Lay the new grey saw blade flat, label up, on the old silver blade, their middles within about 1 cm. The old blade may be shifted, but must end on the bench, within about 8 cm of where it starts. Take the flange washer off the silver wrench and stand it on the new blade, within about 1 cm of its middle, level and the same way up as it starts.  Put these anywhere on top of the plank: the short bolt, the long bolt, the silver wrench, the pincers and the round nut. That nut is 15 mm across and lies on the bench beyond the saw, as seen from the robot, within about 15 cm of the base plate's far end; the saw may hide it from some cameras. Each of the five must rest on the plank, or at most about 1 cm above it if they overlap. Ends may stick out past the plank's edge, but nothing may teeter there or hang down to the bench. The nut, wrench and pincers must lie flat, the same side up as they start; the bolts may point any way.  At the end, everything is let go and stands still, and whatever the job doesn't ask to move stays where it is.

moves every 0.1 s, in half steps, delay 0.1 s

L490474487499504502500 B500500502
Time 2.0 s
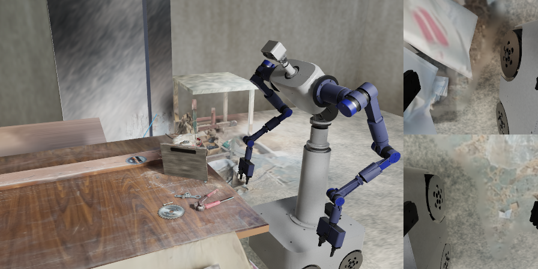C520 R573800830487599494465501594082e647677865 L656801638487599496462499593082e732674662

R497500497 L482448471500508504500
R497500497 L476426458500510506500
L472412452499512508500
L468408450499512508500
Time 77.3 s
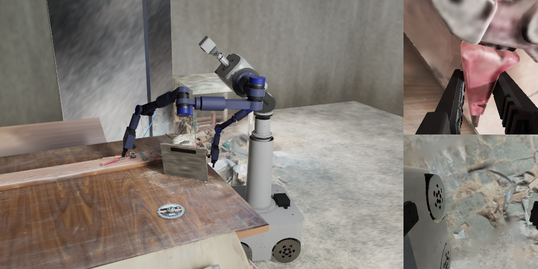C520 R519800901486599497492502600082e600677914 L381707733465593492522499402019e472606691

L500508500500500500514
L500504500500500500513
L500502502500500500508
hold
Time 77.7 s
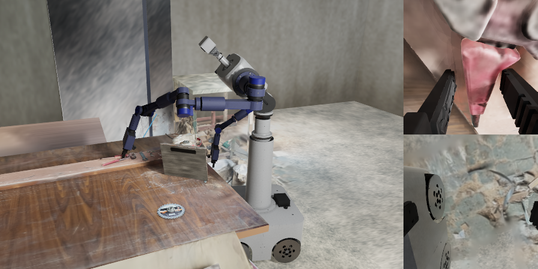C520 R519800901486599497492502600082e600677914 L381707733464593492522500402031e472606691

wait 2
L502490500
L502478500
L498450500
L498426500
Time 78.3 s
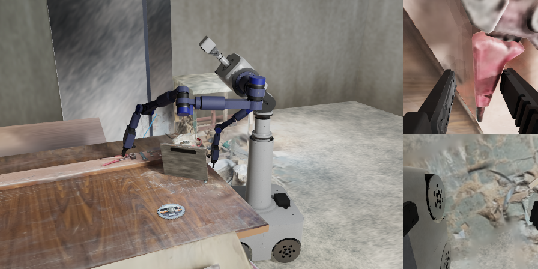C520 R519800901486599497492502600082e600677914 L381700734464593492521500402031e472601690

L498402500
L498390500
L498432500
L498482500
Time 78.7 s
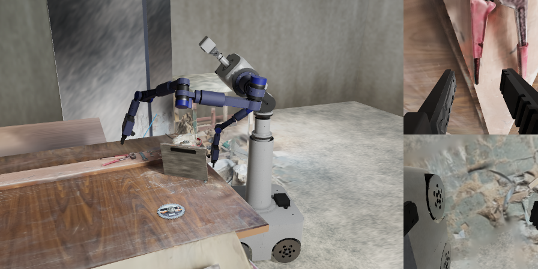C520 R519800901486599497492502600082e600677914 L380682734463593492521500402031e473594688

hold
hold
hold
hold
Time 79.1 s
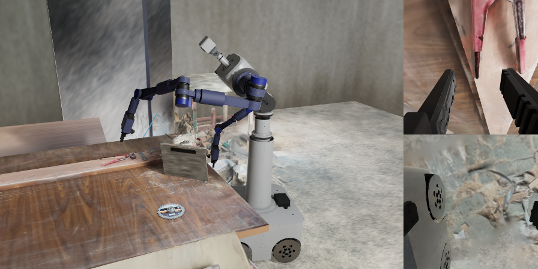C520 R519800901486599497492502600082e600677914 L380683734463593492521500402031e473592688

hold
hold
hold
hold
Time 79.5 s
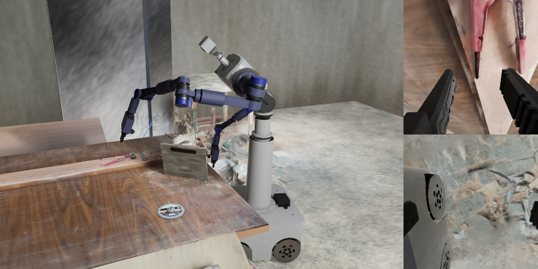C520 R519800901486599497492502600082e600677914 L380683734463593492521500402031e473592688

hold
hold
hold
hold
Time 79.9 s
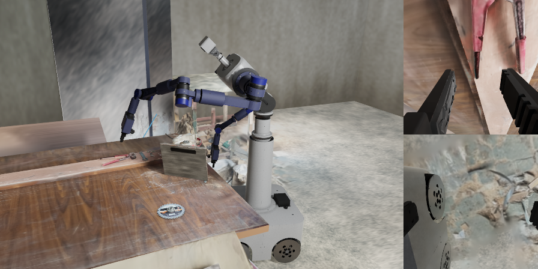C520 R519800901486599497492502600082e600677914 L380683734463593492521500402031e473592688

hold
hold
hold
hold
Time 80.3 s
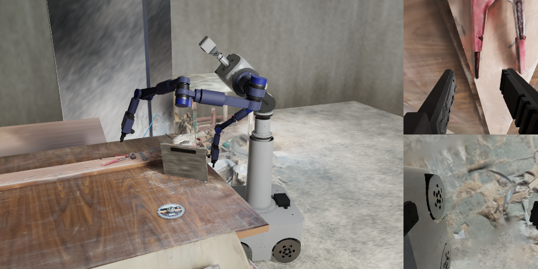C520 R519800901486599497492502600082e600677914 L380683734463593492521500402031e473592688

done
